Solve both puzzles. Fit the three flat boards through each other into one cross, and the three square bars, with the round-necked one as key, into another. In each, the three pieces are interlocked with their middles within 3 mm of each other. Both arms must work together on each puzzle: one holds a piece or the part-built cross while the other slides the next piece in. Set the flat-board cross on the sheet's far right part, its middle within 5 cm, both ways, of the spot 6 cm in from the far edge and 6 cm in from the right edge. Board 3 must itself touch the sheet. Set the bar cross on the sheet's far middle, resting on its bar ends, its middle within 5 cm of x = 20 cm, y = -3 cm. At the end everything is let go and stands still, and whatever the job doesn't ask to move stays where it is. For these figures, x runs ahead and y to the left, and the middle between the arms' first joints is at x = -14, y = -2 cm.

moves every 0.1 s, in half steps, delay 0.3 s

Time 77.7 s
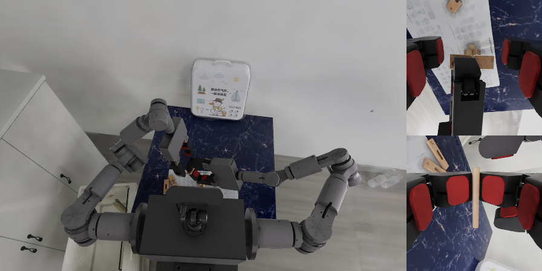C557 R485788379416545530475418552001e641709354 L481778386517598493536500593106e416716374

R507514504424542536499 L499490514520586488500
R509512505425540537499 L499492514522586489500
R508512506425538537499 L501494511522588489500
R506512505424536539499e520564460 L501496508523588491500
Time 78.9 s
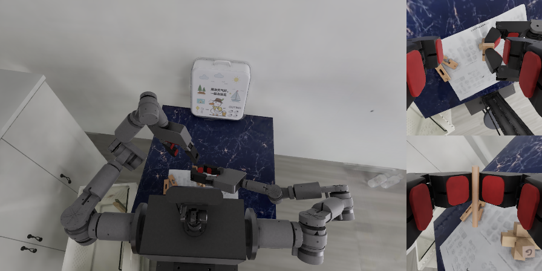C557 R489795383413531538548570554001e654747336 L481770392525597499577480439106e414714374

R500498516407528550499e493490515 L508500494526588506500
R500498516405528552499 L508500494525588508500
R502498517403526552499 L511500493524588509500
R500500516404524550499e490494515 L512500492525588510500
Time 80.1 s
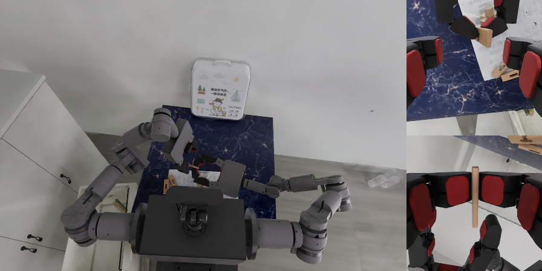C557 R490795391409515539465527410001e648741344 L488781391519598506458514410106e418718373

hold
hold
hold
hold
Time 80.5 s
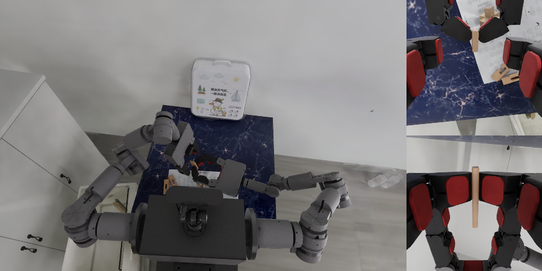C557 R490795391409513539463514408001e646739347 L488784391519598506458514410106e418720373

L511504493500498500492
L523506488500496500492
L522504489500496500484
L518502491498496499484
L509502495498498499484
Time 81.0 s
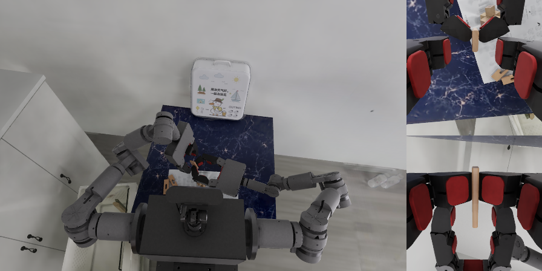C557 R490795391409513539463514408001e646739347 L490784391518598507460514409103e418720373

L503502497500500500484
L501500498500500500488
L501500498500500500484
L502504501500500500496
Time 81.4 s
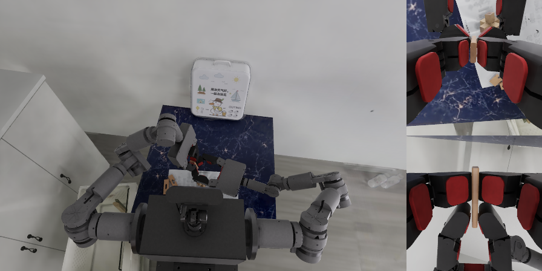C557 R490795392409513539462514408001e646739347 L492785389519598507461514409064e420721373

L502508501500500500486
L502510501500500500496
L502510501
L502504501
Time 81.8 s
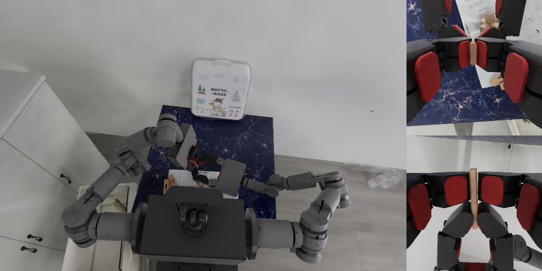C557 R489794392409513539463514408001e646739347 L492786389519598507461513409003e420721373

hold
hold
hold
hold
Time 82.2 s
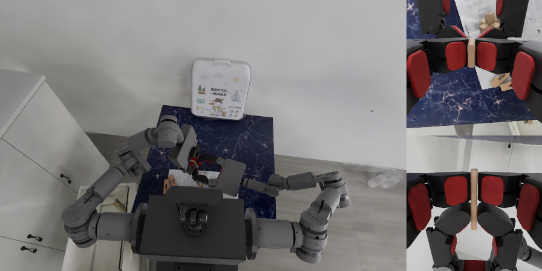C557 R489794392409513539462514408001e646739347 L492787389518598507461513409002e420722372

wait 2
R506498499500500500540
R513498497500500500540
R514498496499502502540
R511496496499502502540e494480511
R511506496499498502540e486474520
R512512502499496502534
R508514499499494502525
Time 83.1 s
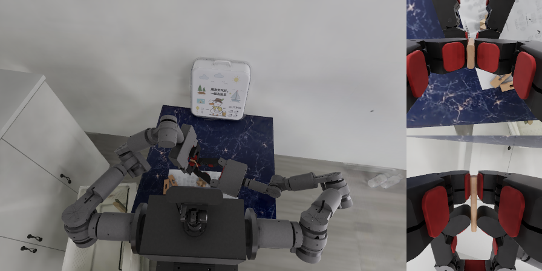C557 R492795390409514540462513408073e647738347 L492787389519598507461514409001e420722372

R505512494497494503511
R503504497
hold
hold
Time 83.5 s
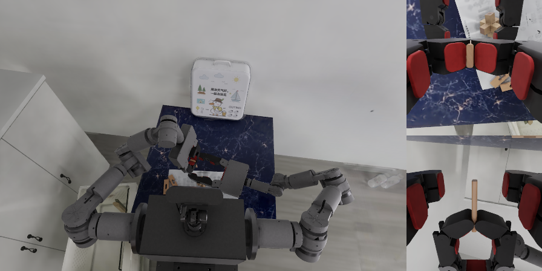C557 R494798390408513536465511407106e645735349 L492787389519598507461514409001e420722372

hold
hold
hold
hold
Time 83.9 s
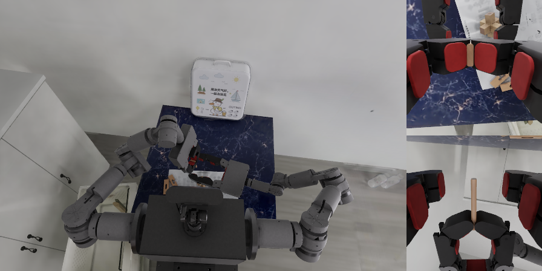C557 R494798390408513536465511407106e645735349 L492787389519598507461514409001e420722372

hold
hold
hold
hold
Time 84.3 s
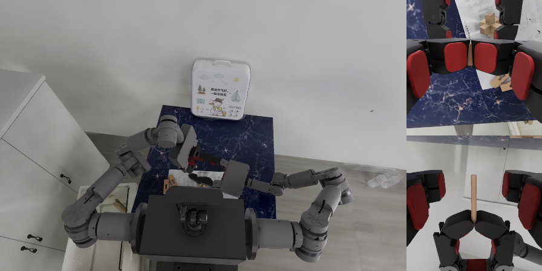C557 R494798390408513536465511407106e645735349 L492787389519598507461514409001e420722372

hold
hold
hold
hold
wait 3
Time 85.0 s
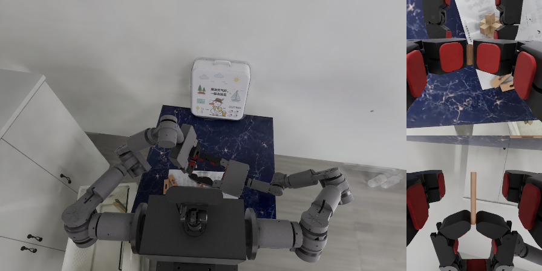C557 R494798390408513536465511407105e645735349 L492787389519598507461514409001e420722372

hold
hold
hold
hold
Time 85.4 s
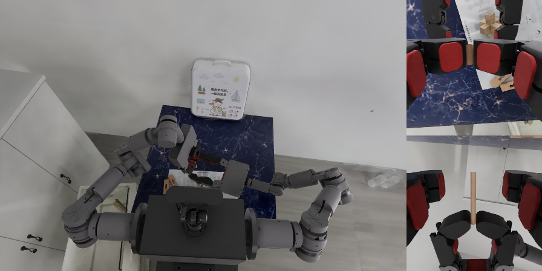C557 R494798390408513536465511407105e645735349 L492787389519598507461514409001e420722372

hold
hold
hold
hold
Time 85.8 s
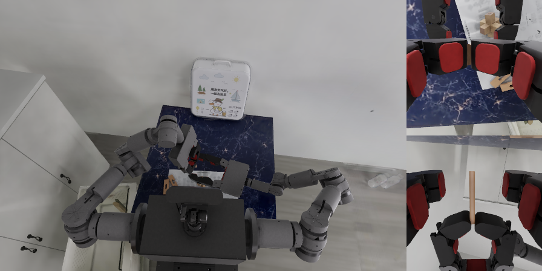C557 R494798390408513536465511407106e645735349 L492787389519598507461514409001e420722372

hold
hold
hold
hold
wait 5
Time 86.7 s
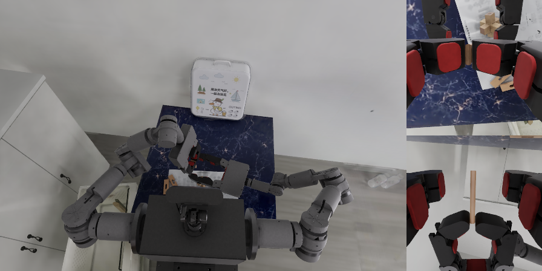C557 R494798390408513536465511407105e645735349 L492787389519598507461514409001e420722372

hold
hold
hold
hold
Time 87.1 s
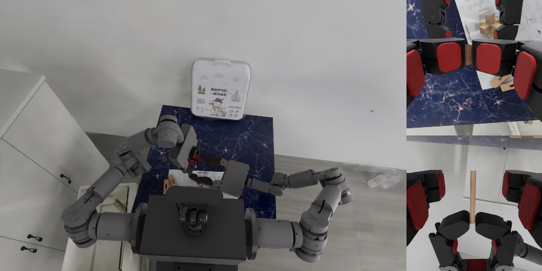C557 R494798390408513536465511407106e644736349 L492787389519598507461514409001e420722372

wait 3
R490516510500500500460
R478532521500500500460
R483522512500500500460
R493504502500500500460
R500500500500500500493
R500500500500500500478
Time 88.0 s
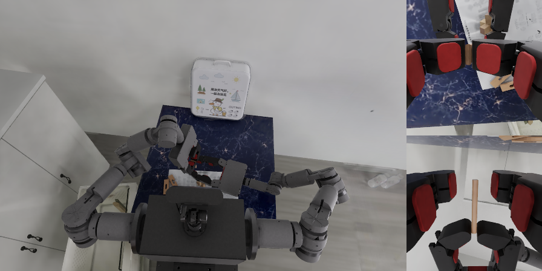C557 R492803393408513536465511407017e642738350 L493787389519598507461514409001e420722372

hold
hold
hold
hold
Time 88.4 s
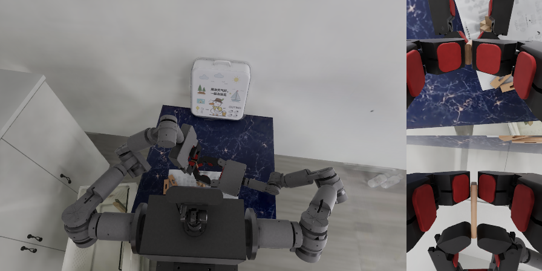C557 R491802393408513536465511407002e641738351 L493787389519598506461514409001e420722372

hold
hold
L500488497500500500540
L499476494501500498540
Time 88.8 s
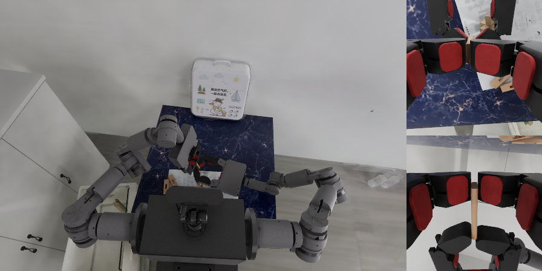C557 R492803393408513536465511407002e641738351 L493786389519598507461514409002e420721372

L498472496500500500540
L498472496498502499540
L498484499500500500540
L501496498500500500536
L503498500500500500540
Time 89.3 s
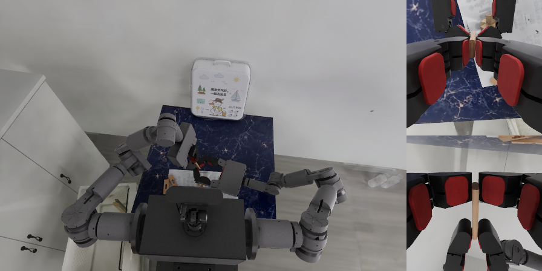C557 R491802392407512536465510407001e641738351 L492781389519598507462514409073e421719372

L501498498500500500514
hold
hold
hold
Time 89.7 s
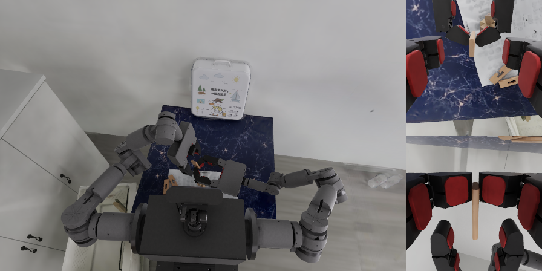C557 R491802392407512536465510407001e641738351 L491781389519598507462514409106e421717372

L498486499
L494472498
R500498500504500498499 L475482492499496504500
R498498499508500496499 L459496487498492512500
R497490500530498486499e498490506 L437536479496484520500e493498502
R496484499552498475499e500486503 L424568473495480525500e492520504
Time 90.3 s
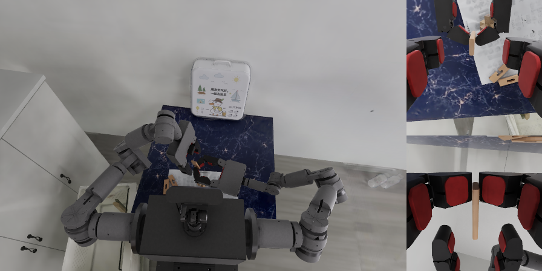C557 R491802392408512536465512407001e641738351 L489777388518598507463513408106e421716372

R493480499565498471499 L416580472496478527500
R491480498568496468499 L415580471496478527500
R490478497568496468499 L416580470496478527500
R488476498568496468499 L418578471497478529500
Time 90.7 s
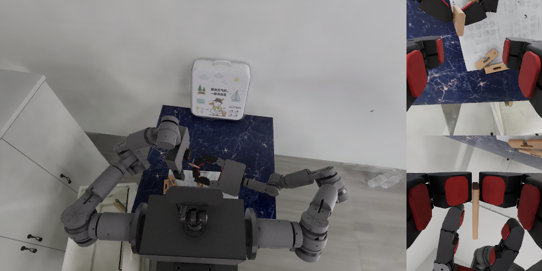C557 R490798393409513540471547417001e641737351 L475789382500600505473505404106e421719372

R487478494568494468499 L419578469498478527500
R483480489568494468499 L419580469501480527500
R485482493569494466499e476494516 L437576476501484521500
R490484497569492464499e476484519 L456570484500488516500
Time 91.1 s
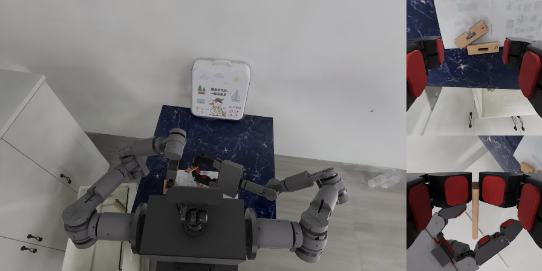C557 R488794392411514544489587451001e641738351 L458805376480598501489499401106e421729371

R493482502569492464499 L478550492499494507500
R493484499569492464499 L493534496
R493486496569492464499 L500516500
R493486496567492462499 L500506500
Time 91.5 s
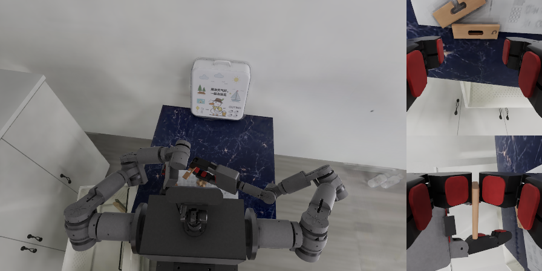C557 R486791391413514547516599500001e637737353 L447819373468595499498498400106e420739369

R494486498567492462499
R496488499567492462499
R496492499567490462499
R496494499567490462499
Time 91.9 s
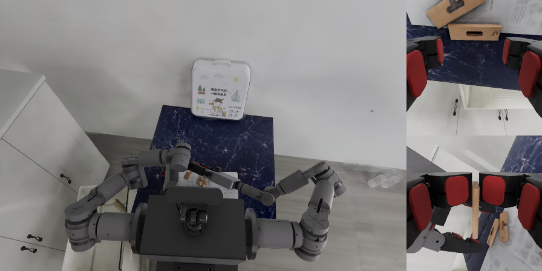C557 R485788390414514549540578547001e633734356 L447821373468595499498498400106e420742368

R497494497567490462499
R497494497567488462499e463472519
R498494499567488462499e463468519
R499494502569490461499
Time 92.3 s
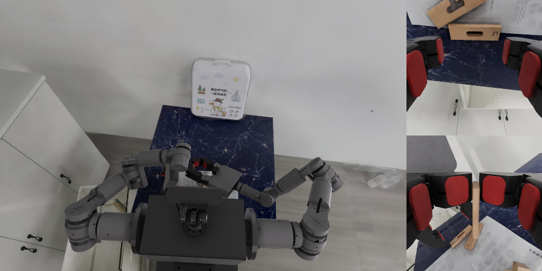C557 R484787390415514550552533579001e628731359 L447821373468595499498498400106e420742368

R500500500569490461499
R502502501567488462499
R501502498567486462499
R501502498569486464499
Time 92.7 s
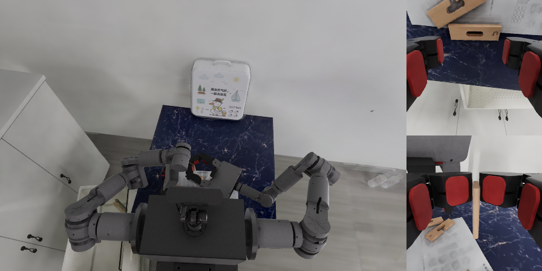C557 R484786390415513550545469584001e620725363 L447821373468595499498498400106e420742368

R501502498569486464499
R503502500569488464499
R504504498569488464499
R504508498569486464499
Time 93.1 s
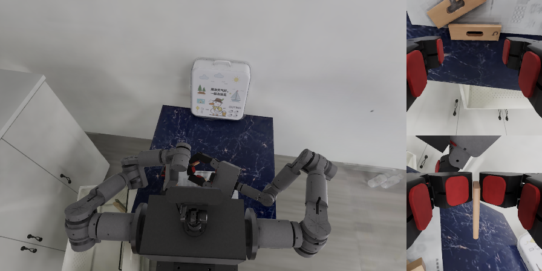C557 R484787390413512548526428564001e615722364 L447821373468595499498498400106e420742368

R506510499569486466499
R506510499570486469499
R507512498570486469499e463496503
R507514498570486469499e463492503
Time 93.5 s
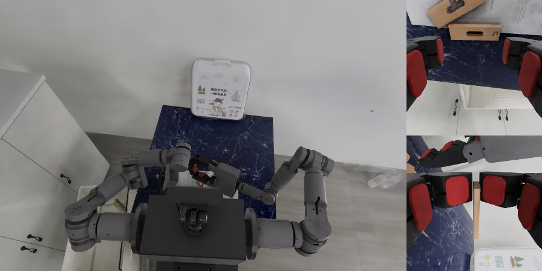C557 R485788390412511547499402520001e610719365 L447821373468595499498498400106e420742368

R507512498570486469499
R508514499570486469499
R510518498570486472499
R511522496570484475499
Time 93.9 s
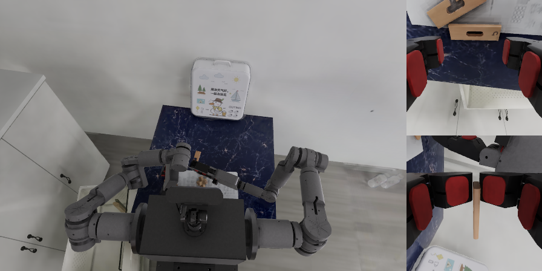C557 R487791389410509542477408469001e604720366 L447821373468595499498498400106e420742368

R513526497572484476499
R513524500573486477499
R513520500572486479499e463526495
R513518503572486479499e383530481
